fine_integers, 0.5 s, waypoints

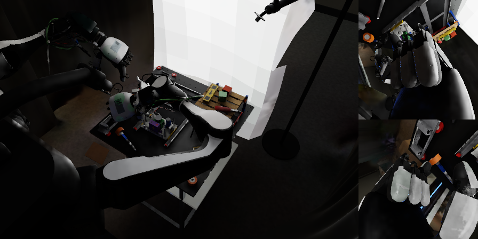R 320 96 85, -2 0 -100, 63 -78 -1, 45, tips 36 106 71, 37 36 77, 23 74 6, 39 72 -7, 54 70 -19. L 418 251 154, -58 -12 -81, 37 -92 -13, 75, tips 32 -124 77, 34 -24 81, 19 -74 13, 34 -73 -1, 49 -73 -14. Camera -164 -429 899, 55 34 -77, 53 -85 0
32032,9614,8500,-29543,-10485,277,4547,3560,10593,7139,3730,3622,7724,2307,7431,583,3875,7237,-685,5420,7048,-1939,41816,25083,15440,-29094,-6348,9732,7535,3173,-12370,7666,3397,-2378,8104,1934,-7364,1344,3401,-7322,-59,4854,-7294,-1433

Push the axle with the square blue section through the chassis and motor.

29693,13376,5474,-26251,-19247,-1234,5191,3566,10549,7134,3733,3669,7714,2308,7431,584,3876,7237,-683,5421,7048,-1938,41812,25065,15449,-29097,-6341,9730,8112,3188,-12307,7666,3409,-2452,8098,1934,-7364,1344,3401,-7322,-59,4848,-7294,-1439
